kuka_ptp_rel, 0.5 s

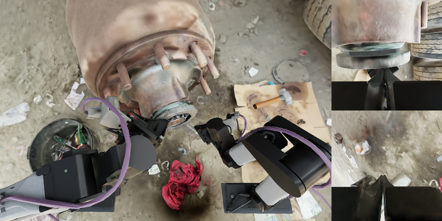R joints 33 107 16 46 10 86, 269 -126 291, 67 24 -70, -56 -45 -70, 0. L joints -70 72 67 -36 -42 -91, 202 -1 608, 82 -31 -48, 22 -60 77, 0. Camera 68 -42 1060, 34 7 -94, 0 -100 -7

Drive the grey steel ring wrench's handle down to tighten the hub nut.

R: PTP_REL {A1 -24.21, A2 -3.67, A3 3.65, A4 -11.35, A5 -10.01, A6 -18.08}
R: GRIP(70.1)
L: PTP_REL {A1 -2.65, A2 -4.68, A3 -0.86, A4 -4.55, A5 5.51, A6 -1.15}
